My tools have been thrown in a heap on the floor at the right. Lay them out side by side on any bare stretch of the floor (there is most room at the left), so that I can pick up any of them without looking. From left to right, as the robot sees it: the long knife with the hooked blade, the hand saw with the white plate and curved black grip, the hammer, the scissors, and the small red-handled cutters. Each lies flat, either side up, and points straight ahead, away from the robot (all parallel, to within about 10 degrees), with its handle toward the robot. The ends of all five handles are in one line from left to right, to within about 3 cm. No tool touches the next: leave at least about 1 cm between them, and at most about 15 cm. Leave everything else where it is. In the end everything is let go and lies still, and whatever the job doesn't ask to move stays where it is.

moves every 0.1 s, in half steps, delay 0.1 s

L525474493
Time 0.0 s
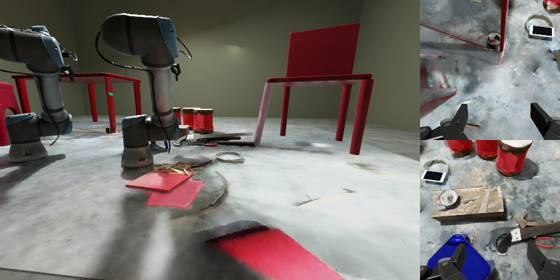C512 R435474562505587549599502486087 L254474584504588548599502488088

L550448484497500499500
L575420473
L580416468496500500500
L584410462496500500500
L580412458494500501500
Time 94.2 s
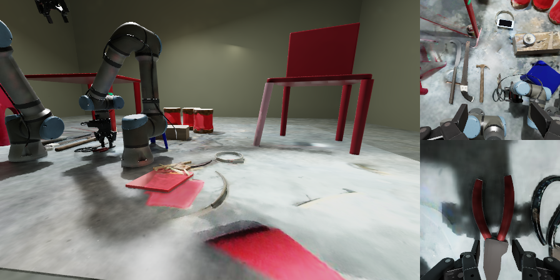C512 R337577534502600499401502515050 L296405529505593537599500488088

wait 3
R500464500500500500507
R500426500500500500507
R498388501500500500514
R500382500500500500507
R500376500501500502514
R500374500501500502508
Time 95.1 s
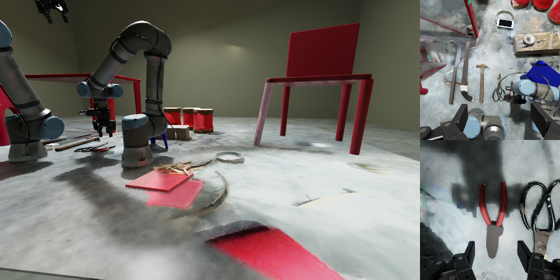C512 R337558534503600499401503515064 L296405529505593537599500488088

R498374501501500502515
R500376500501500502508
R500376500500500504515
R500376500500500504508
R500420500499500503507
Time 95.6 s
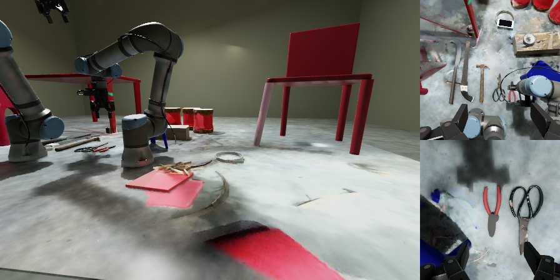C512 R337527535500600499401500515087 L296405529505593537599500488088

R500466500
hold
hold
hold
hold
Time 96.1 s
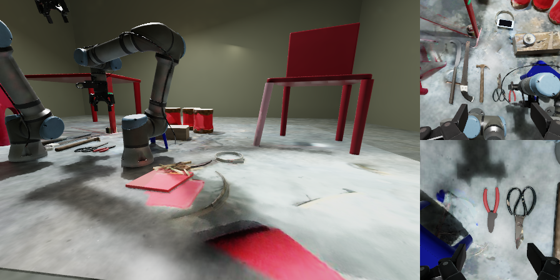C512 R337522535500600499401500515087 L296405529505593537599500488088

hold
hold
hold
hold
hold
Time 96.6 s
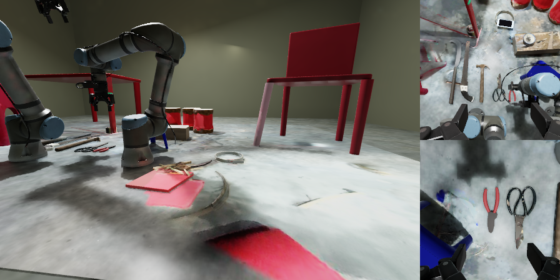C512 R337522535500600499401500515087 L296405529505593537599500488088

hold
hold
hold
hold
hold
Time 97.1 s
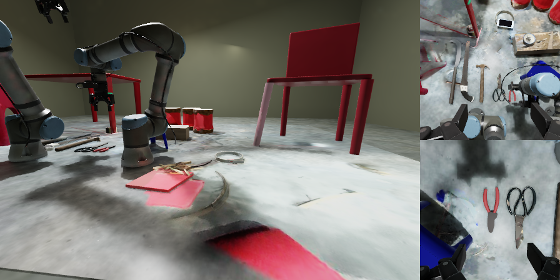C512 R337522535500600499401500515087 L296405529505593537599500488088

done
